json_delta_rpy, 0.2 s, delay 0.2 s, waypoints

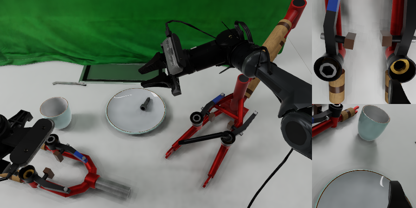R 470 53 149, -2 90 -44, 92 19 34, 34. L 246 301 113, 3 0 -100, -95 30 -3, 32. Camera 33 40 536, 67 -3 -75, 0 -100 3

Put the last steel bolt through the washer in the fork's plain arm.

{"right": {"position": {"x": 4.8, "y": -9.9, "z": 15.3}, "rotation": {"roll": 0.2, "pitch": -0.7, "yaw": 0.3}}, "left": {"position": {"x": 20.2, "y": -12.1, "z": -5.6}, "rotation": {"roll": -1.8, "pitch": -3.1, "yaw": 4.5}, "grip": 0.31}}
